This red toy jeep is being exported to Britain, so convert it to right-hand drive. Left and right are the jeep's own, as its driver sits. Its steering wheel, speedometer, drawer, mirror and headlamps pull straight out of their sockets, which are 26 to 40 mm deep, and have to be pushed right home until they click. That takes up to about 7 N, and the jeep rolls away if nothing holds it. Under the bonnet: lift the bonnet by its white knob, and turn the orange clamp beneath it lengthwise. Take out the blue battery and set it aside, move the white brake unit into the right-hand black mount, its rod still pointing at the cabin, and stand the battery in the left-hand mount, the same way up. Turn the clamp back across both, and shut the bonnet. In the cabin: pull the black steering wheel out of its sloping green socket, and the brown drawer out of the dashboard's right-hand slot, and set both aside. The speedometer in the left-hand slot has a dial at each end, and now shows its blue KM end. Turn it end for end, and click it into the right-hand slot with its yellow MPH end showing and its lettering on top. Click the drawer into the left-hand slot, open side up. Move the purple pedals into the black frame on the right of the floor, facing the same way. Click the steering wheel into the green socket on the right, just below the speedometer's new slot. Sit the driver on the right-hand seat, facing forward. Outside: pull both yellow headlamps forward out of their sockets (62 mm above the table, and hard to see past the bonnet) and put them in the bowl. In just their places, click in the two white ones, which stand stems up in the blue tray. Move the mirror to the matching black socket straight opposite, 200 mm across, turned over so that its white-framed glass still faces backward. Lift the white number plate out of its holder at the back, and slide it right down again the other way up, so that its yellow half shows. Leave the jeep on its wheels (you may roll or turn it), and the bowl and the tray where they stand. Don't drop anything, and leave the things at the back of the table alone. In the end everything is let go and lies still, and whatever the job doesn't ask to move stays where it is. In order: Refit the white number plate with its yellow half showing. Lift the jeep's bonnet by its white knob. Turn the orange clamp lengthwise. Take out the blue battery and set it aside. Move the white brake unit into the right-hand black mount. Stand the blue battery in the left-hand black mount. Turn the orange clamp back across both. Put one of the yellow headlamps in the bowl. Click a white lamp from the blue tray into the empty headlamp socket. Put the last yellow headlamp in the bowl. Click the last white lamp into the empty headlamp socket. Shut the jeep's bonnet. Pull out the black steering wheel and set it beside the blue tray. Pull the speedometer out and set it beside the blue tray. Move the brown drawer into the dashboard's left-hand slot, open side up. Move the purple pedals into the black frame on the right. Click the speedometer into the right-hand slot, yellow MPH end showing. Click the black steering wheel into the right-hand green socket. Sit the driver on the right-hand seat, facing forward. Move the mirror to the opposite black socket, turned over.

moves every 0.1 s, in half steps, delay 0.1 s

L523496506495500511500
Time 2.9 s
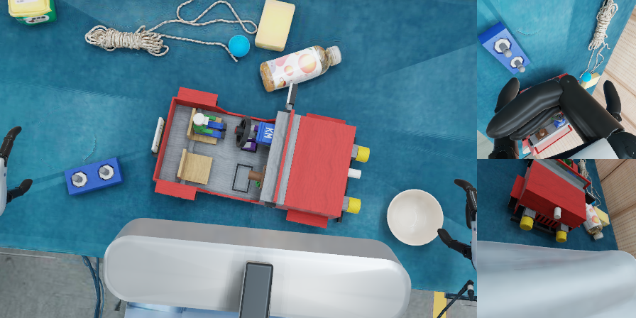C580 R596724265433558547511446583094e614661186 L400726288551571548502443582096e378665210

L543492510490500519500
L566494516488500519500
L568500518486498521500
L568504516485500515500
L568510516485500513486
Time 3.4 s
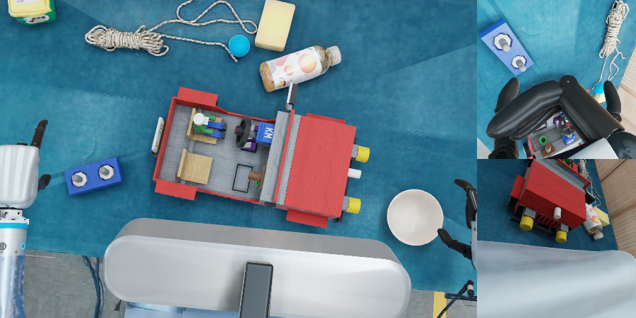C580 R596724265433558547511446583094e614661186 L413725291534585540512454588096e380664217

L568518516485500515486
L578520517485500513494
L551512509491500507500
L551510511491500507500
L554518515486496517500
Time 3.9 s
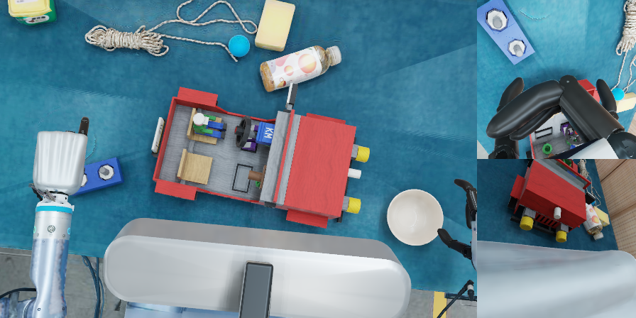C580 R596724265433558547511446583094e614661186 L426729294520593531517466592084e385671227

L578520517483498514500
L551514509491500507500
L551512509491500507500
L556518515486498517500
L578520517485498515500
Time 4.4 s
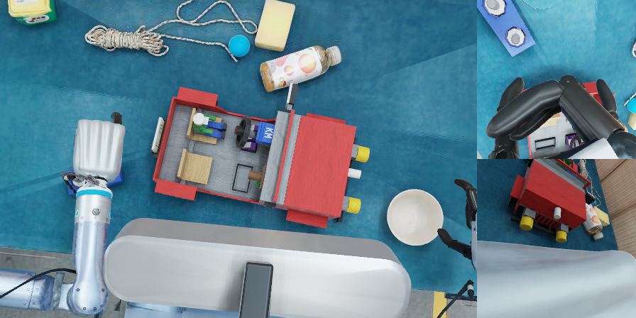C580 R596724265433558547511446583094e614661186 L442734298507598519520480596084e398679239

L549514511491498509500
L547518510491498511500
L545524514490498517500
L555524511489500513500
L539520508491498511500
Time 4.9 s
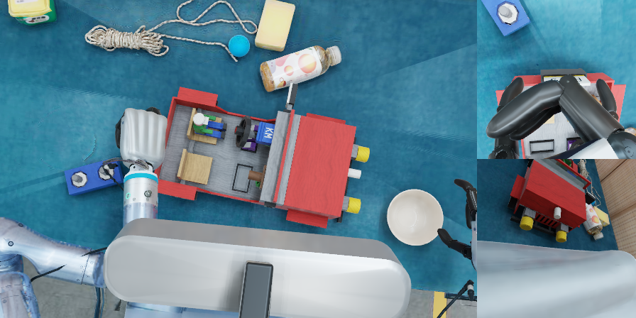C580 R596724265433558547511446583094e614661186 L453738301496599511521490597084e413685248

L524512504495498507500
L518512504495500507500
L514514505497500508500
L518514504497500506500
L516512502497500506500
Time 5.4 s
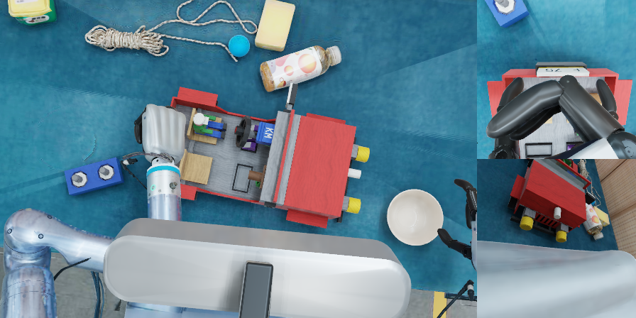C580 R596724265433558547511446583094e614661186 L460742302487599506520497598084e423687251

L514510503
L512510503498500504500
L512510503496500504500
L514510503496500504500
L508506501
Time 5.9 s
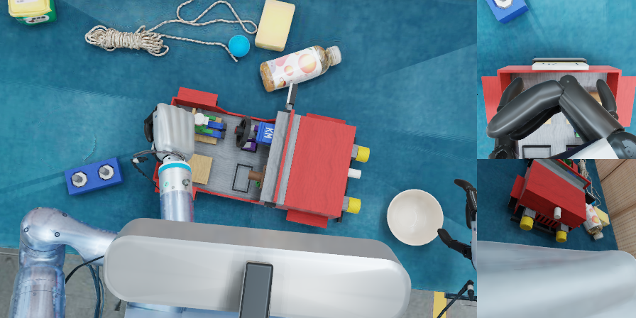C580 R596724265433558547511446583094e614661186 L462744303484599504520500598084e427688252

L504502500
hold
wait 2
L492510503500500500505
L482520504500500500505
L476526504
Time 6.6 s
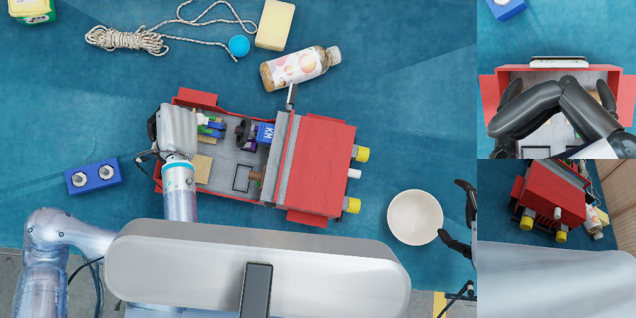C580 R596724265433558547511446583094e614661186 L462746303483599503520500598084e428688252

L476526504
L486514503500498502460
L494504503500498502460
L500500500500500500460
L500500500500500500460
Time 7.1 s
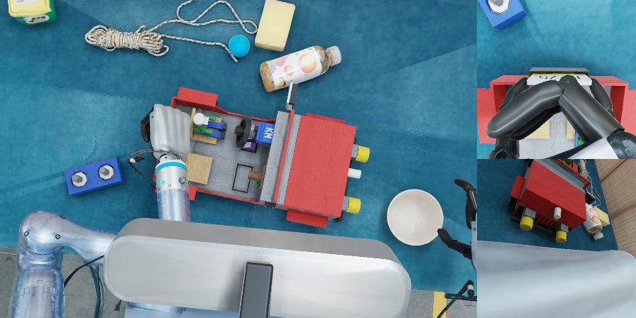C580 R596724265433558547511446583094e614661186 L459750304482598503520500598069e426689251

L500500500500500500460
L500478500
L500456500
L500444502
L500444502
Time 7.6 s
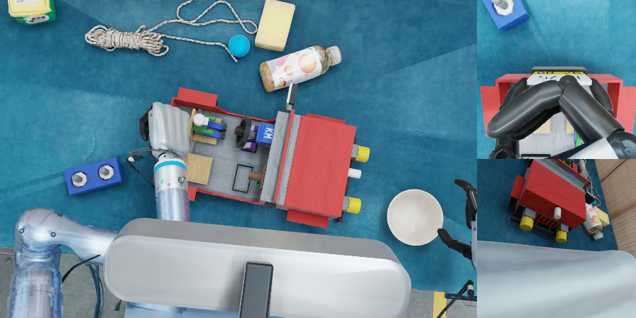C580 R596724265433558547511446583094e614661186 L459743304482598503520501598069e426687252

L498466502
L498488502
hold
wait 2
L488494503501496490490
L478490506502494480490
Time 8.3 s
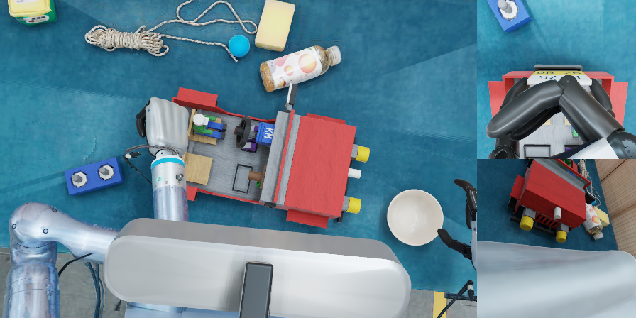C580 R596724265433558547511446583094e614661186 L459739304485599503519500598069e422684252

L467486509503490472490
L463484510503490466490
L459486510503488466490
L459488510501488466490
L461496510501488466490
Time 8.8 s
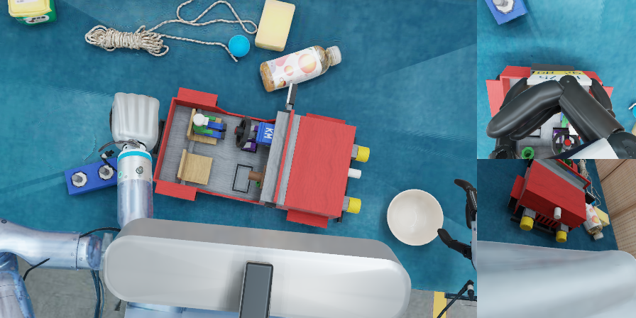C580 R596724265433558547511446583094e614661186 L451736306511599505509494599069e408682247

L459502512503488466490
L461512510503490466490
L461516510503490466490
L461522508501488466490
L459524510501488466490
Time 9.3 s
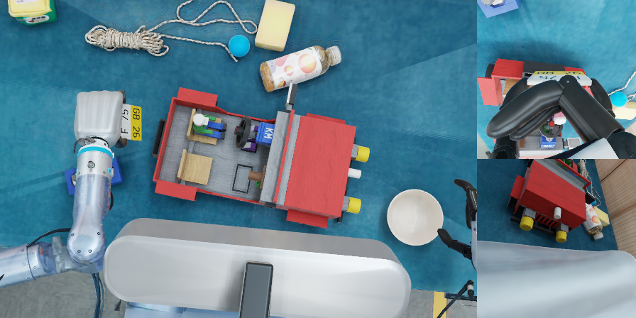C580 R596724265433558547511446583094e614661186 L440739309545589510495492600069e392680232

L461528510503490466490
L461530508503490466490
L463538508501490466490
L463544508501490466490
L464554505501488466490
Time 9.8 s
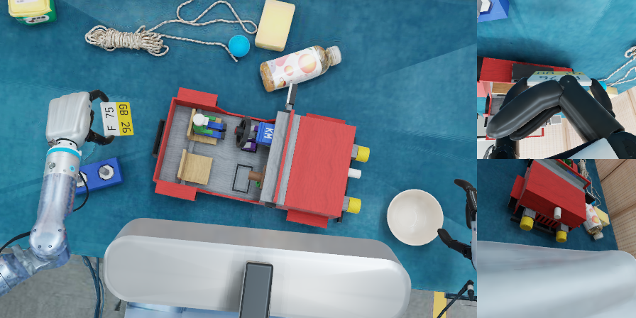C580 R596724265433558547511446583094e614661186 L431747312570569518482493598069e388684217

L466560505501488466490
L468564505501490468490
L470560505501492472490
L482544500500494480490
L490538499499498486490
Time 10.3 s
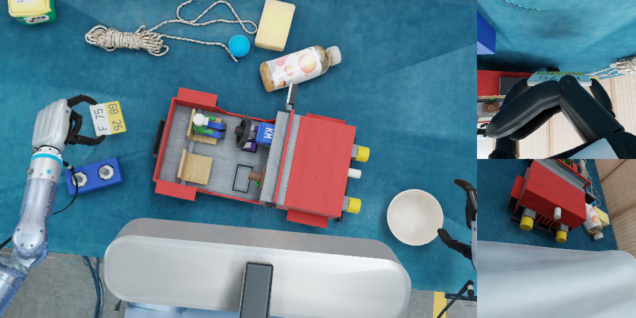C580 R596724265433558547511446583094e614661186 L423760313583549526471498596069e395697205

L494532501499498488490
L492534499499498492490
L496526498499498492490
L498520496499498494490
L502516498e548528496
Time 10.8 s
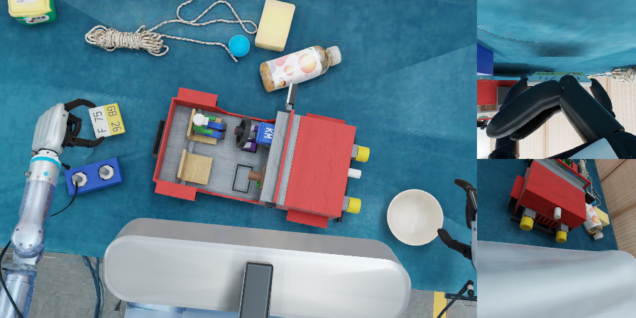C580 R596724265433558547511446583094e614661186 L421767314586543527470500595069e407707202

L504516498
L506516499
L504514500
L504514500
L504508500500500496518
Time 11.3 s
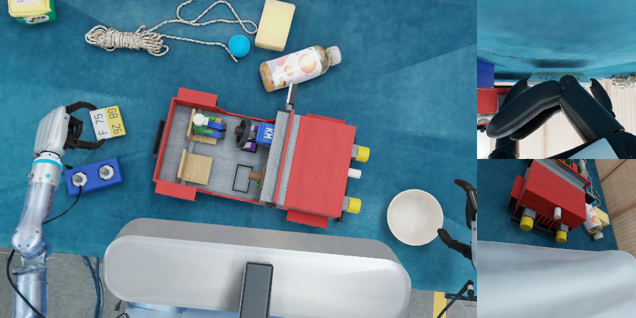C580 R596724265433558547511446583094e614661186 L421770314586543527470500595069e416712202

L506502499500500496518e494498501
L504500500500500500515e492496499
L500500500500500500505
hold
hold
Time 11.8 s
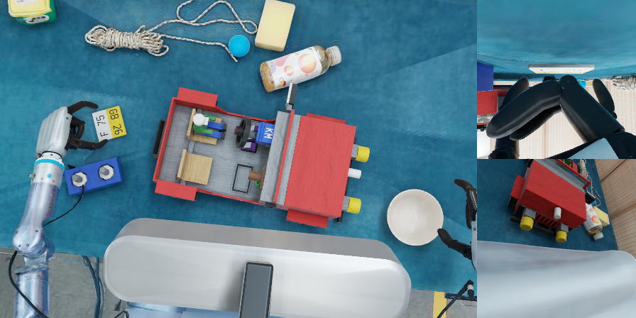C580 R596724265433558547511446583094e614661186 L421771314587542528470500595075e415711202

hold
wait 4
L486480495
L473460490498500502500
L477468492496500520506e368414510
L496486496493502535506
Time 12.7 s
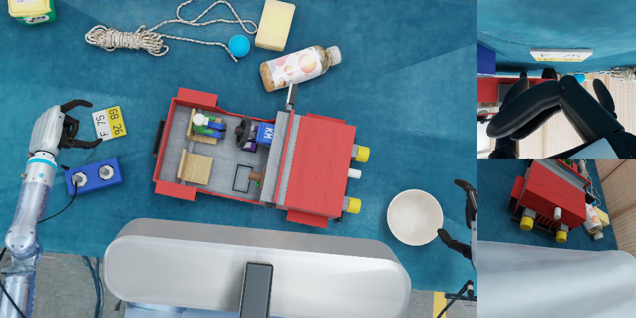C580 R596724265433558547511446583094e614661186 L419765313587542528469501595076e407707202

L512496499492504539505
L514496503491500535500
L520496504491500533500
L522496504491500533500
L521496506491500533500
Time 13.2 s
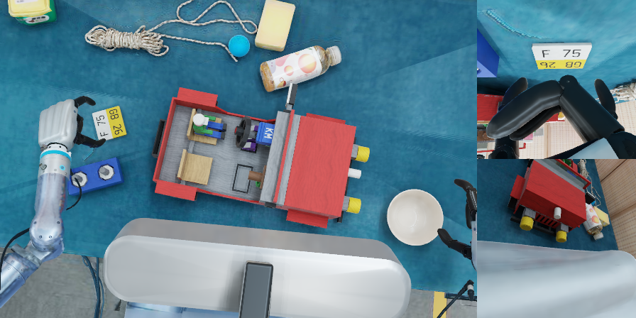C580 R596724265433558547511446583094e614661186 L422764314568570521472498596079e393692216

L523496506491500533500
L523498506491498533500
L526502504491498533500
L526508504489498533500
L523510506489498533500
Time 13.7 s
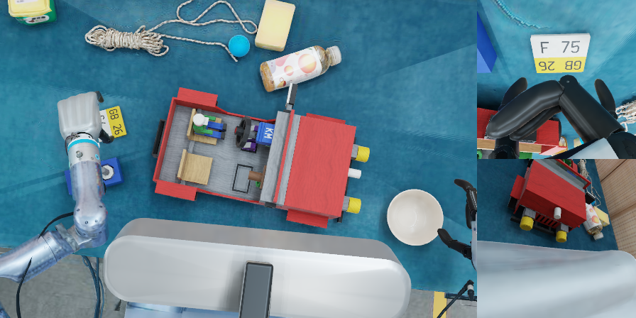C580 R596724265433558547511446583094e614661186 L428764316540591513473498596079e402692232

L523512506489496531500
L520514504489494529500
L516510502492496519500
L512508503494498517500e545498528
L508508503494496519500
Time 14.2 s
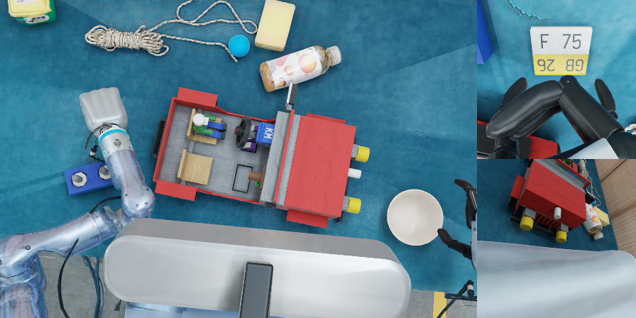C580 R596724265433558547511446583094e614661186 L432766317519598507471499596079e416694242

L514508503492498521500
L510506499495498513500
L510506501495498513500
L508508501494496519500
L514508501495498513500
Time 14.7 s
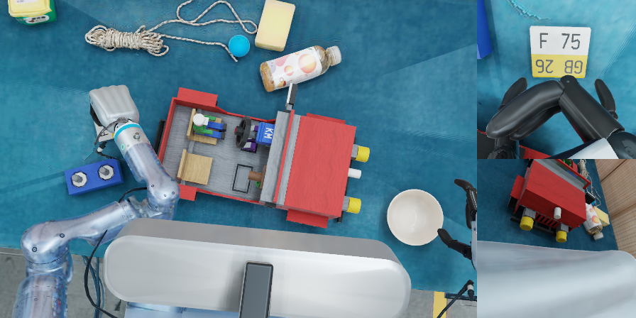C580 R596724265433558547511446583094e614661186 L433768318503600501469500595079e427694247

L506504497e517492510
Le501490510
hold
hold
hold
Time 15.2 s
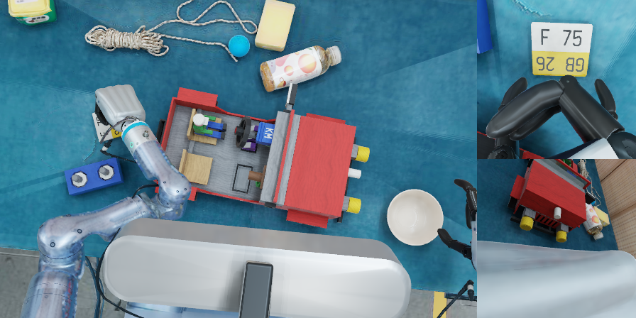C580 R596724265433558547511446583094e614661186 L435768318500600500468500595079e432694248

L494512501500502500505
L488524503500504500505
L482530502500506500500
L484528500500506500500
L488520499
L496514496498502498460
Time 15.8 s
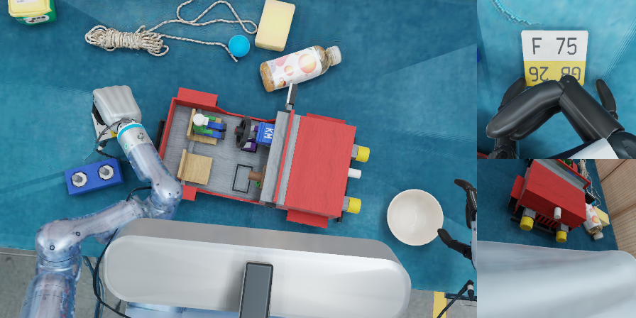C580 R596724265433558547511446583094e614661186 L431772320499600502472498596081e431695247

L501514492496500498460e498494504
L501512492496500498460e501494506
L501512490496500498460
L501512490498500496460
L501490490
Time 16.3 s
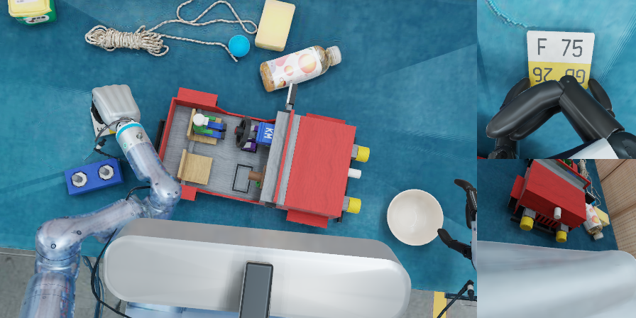C580 R596724265433558547511446583094e614661186 L431772320499600502473498596067e430694248

L501468490
L500474496498498500460
L494488503500498500482
L500500498500500500492
hold
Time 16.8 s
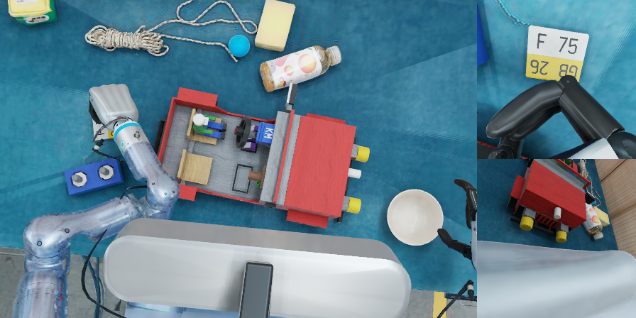C580 R596724265433558547511446583094e614661186 L431768319500600500472500596000e428692249

hold
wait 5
L508498497498504504540
L516494497497508508540
L518494496499508508540
L514498495499510510540
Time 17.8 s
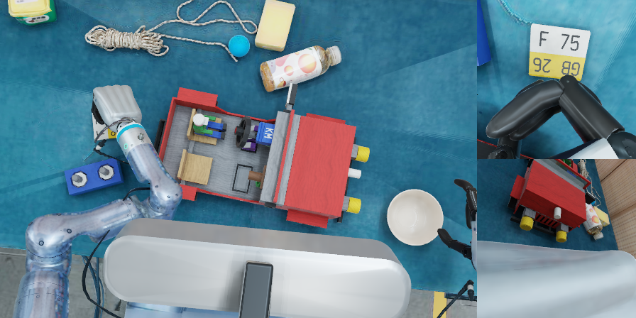C580 R596724265433558547511446583094e614661186 L433768318496600499475500597035e428692249

L511500493497514514540
L514500495495514514526
L508506497497512512511e515496507
L502510498497510512505
L498508498497508508500
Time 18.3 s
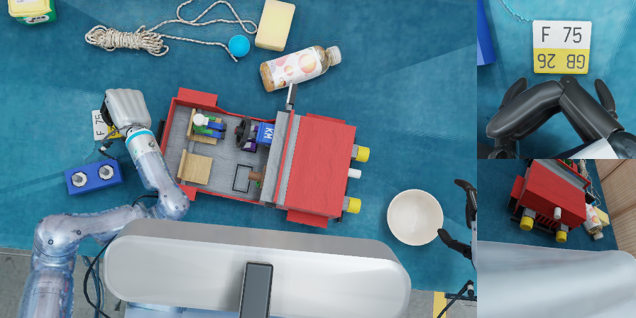C580 R596724265433558547511446583094e614661186 L435769317485599498485500599079e431692250

hold
hold
hold
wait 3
L492510499
L484518500502498500500
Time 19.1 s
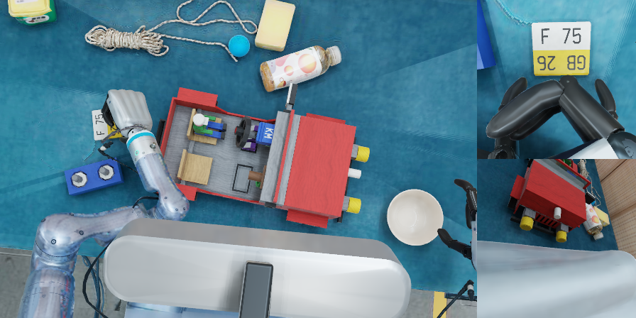C580 R596724265433558547511446583094e614661186 L435770317483599497488501599079e431692249

L480524496
L482524496
L488516497
L496506498500498500460
L500504498498498500460e507496505
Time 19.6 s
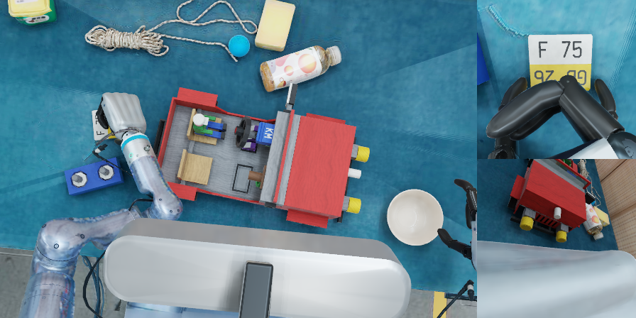C580 R596724265433558547511446583094e614661186 L431773316483598498487500599074e431694248

L500504498498500500460
L502504498500500498460
L502504498500500498460
L502482498
L502460498
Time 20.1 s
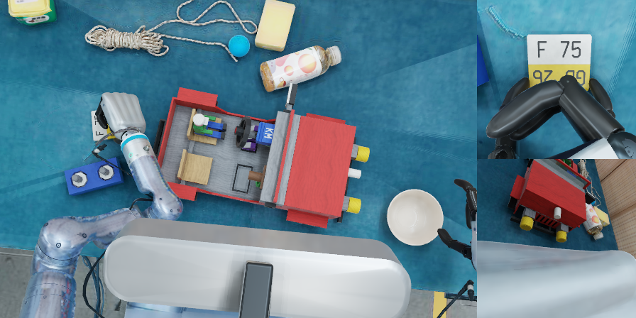C580 R596724265433558547511446583094e614661186 L431773316483598497488501599069e431693249

L498466502
L494486503
hold
hold
hold
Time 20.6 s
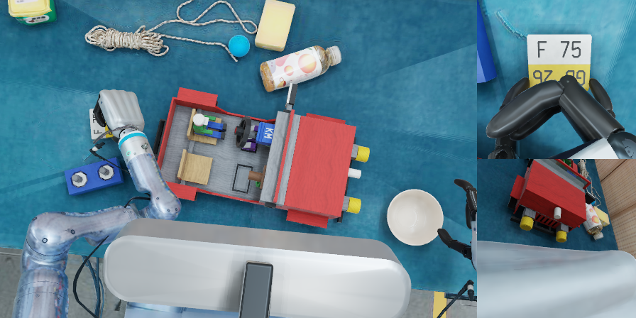C580 R596724265433558547511446583094e614661186 L431769316483599498487500599069e427690250

hold
R481508514492500497500 L504484498499500490490
R463518530481500494500 L508468495498502480490
R450522541475500494500 L508458497500502474490
R448524543473500494500 L508458495499502470490
R455518534480500496500 L508466497500502474490
R455518532476500496460 L510466497499502472490
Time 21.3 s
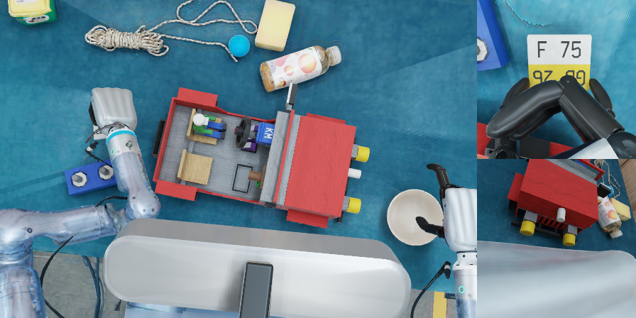C580 R586729273437569536509461591094e614656194 L433761315502600496490504599069e415683251

R449524535470502497460 L517466492499504468490
R458514528480502498462 L512476495500504478490
R460514520478504500481 L514480495500504476490
R452520523468506501493 L521478492501506464490
R442518526466506503500 L519472492500506462490
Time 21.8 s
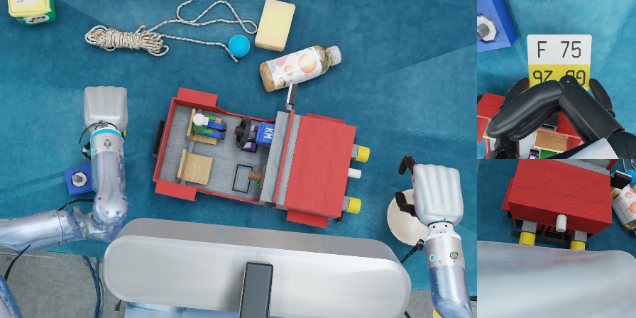C580 R575735279441578520510482598032e611652207 L437754313527596495494506600069e403676246

R446518521466508501500 L519474490498506462490
R447518517464508501500 L523472490500506462490
R443516517464508501500 L521474490500506462490
R453514516470508501500 L523474490500506462490
R459512514476506502500 L523474490498506462490
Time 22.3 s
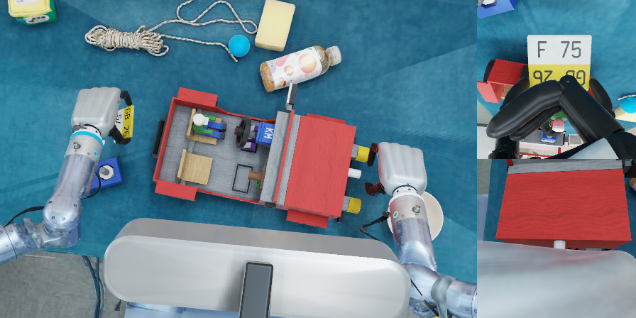C580 R561740285441581498517515597032e599643228 L443747310561579493502507600069e389671233

R476508506486502503500 L523474490498506462490
R488502501 L521474490500506462490
L519476490500506462490
L523476488500506460490
L525476488500506460490
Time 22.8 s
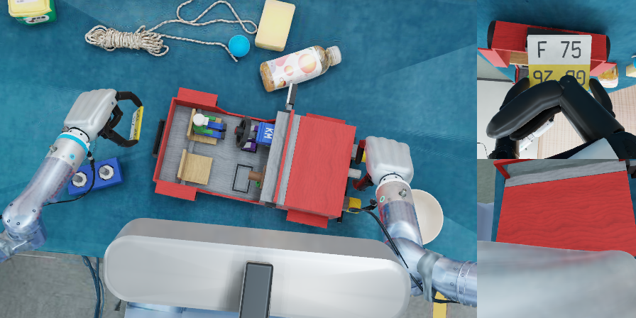C580 R558741285440580493518521596032e594640232 L448741308582556490508506599069e384673222

L525476488498506462490e502534462
L516486495500504478490
L516494495500504476490
L519498492499506472490
L517498490500506476490
